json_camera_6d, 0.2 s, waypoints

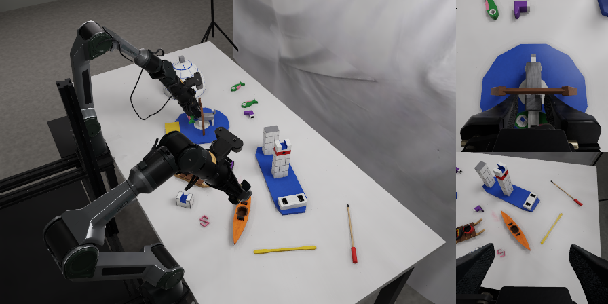R 11 69 965, 46 32 83, 64 53 -56, 100. L -111 -151 1521, 51 56 65, 17 68 -71, 35. Camera 1009, 0 -73 -69
{"right": {"position": [0.011, 0.069, 0.965], "rotation": [0.619, -0.785, -0.037, 0.639, 0.530, -0.557], "gripper": 0.100}, "left": {"position": [-0.111, -0.151, 1.521], "rotation": [0.846, -0.472, -0.249, 0.169, 0.679, -0.714], "gripper": 0.035}}

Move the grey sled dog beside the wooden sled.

{"right": {"position": [0.011, 0.069, 0.965], "rotation": [0.619, -0.785, -0.033, 0.640, 0.528, -0.558], "gripper": 0.100}, "left": {"position": [-0.110, -0.145, 1.526], "rotation": [0.852, -0.464, -0.243, 0.158, 0.670, -0.726], "gripper": 0.035}}
